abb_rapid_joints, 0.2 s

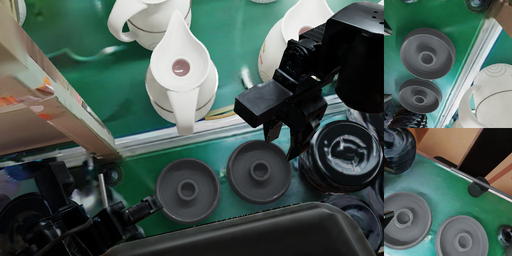R joints -59 -59 85 -124 -9 37 82, 260 -182 228, -48 16 -86, 82 44 -37, 44. L joints -19 74 -77 -145 123 -7 41, 192 89 204, 21 -53 -82, 28 -77 57, 69. Camera 149 9 938, 24 -5 -97, -20 -98 0
T_ROB_R: MoveAbsJ [-58.8,-59.5,85.3,-123.6,-8.8,36.5,81.6], vmax, fine, tool0;
T_ROB_R: g_MoveTo 44.3;
T_ROB_L: MoveAbsJ [-19.5,74.3,-77.3,-145.3,123.1,-7.4,40.6], vmax, fine, tool0;
T_ROB_L: g_MoveTo 69.1;

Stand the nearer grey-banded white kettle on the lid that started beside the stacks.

T_ROB_R: g_MoveTo 43.6;
T_ROB_L: MoveAbsJ [-23.1,83.4,-79.4,-151.9,126.3,-8.3,39.1], vmax, fine, tool0;
T_ROB_L: g_MoveTo 70.3;
